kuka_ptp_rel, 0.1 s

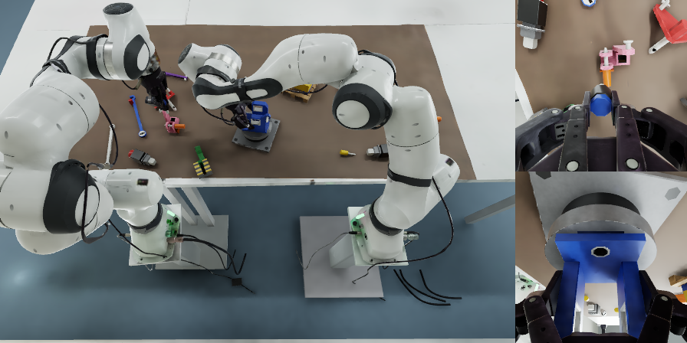R joints 40 35 24 -82 -23 82 -13, 334 43 88, -7 -55 -83, 99 -14 0, 75. L joints -4 -38 -11 -150 -8 112 -88, 332 345 181, -2 -1 -100, 99 -13 -2, 24. Camera -294 6 982, 42 2 -91, 1 -100 -2

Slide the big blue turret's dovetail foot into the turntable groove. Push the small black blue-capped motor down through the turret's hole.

R: PTP_REL {A1 0.16, A2 0.23, A3 -0.02, A4 0.40, A5 -0.01, A6 -0.11, A7 0.03}
R: GRIP(35.6)
L: GRIP(0.1)
